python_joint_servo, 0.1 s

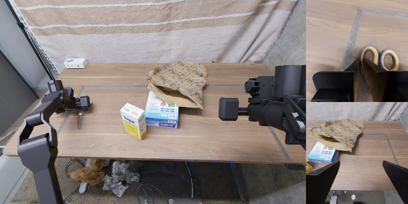R joints 0 69 74 -45 0 0, 350 -249 283, 77 0 -64, 0 -100 -1, 86. L joints 23 145 117 -23 8 9, 592 470 16, 63 11 -77, 19 -98 1, 7. Camera 28 9 644, 68 4 -73, 2 -100 -3
right.servo_j([0.005, 1.212, 1.298, -0.779, 0.003, 0.007])
right.gripper.move(0.086)
left.servo_j([0.398, 2.528, 2.047, -0.403, 0.147, 0.151])
left.gripper.move(0.007)

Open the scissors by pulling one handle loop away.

right.servo_j([0.060, 1.189, 1.257, -0.735, 0.024, -0.016])
left.servo_j([0.398, 2.515, 2.063, -0.437, 0.147, 0.151])
left.gripper.move(0.000)
